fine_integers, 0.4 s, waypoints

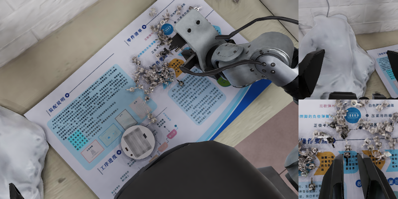R 255 -190 26, 56 4 -83, 9 -100 1, 16. L 220 225 173, 93 -20 -32, -21 -98 0, 82. Camera 115 13 717, 15 -12 -98, -60 -80 0
25465,-19004,2641,-29861,-1442,-9216,1560,22023,22460,17254,24429,-2559,17542,8180

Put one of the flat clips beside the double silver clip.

25438,-18781,1165,-29711,-1464,-9173,1539,22025,22463,17256,24431,-2564,17543,8180
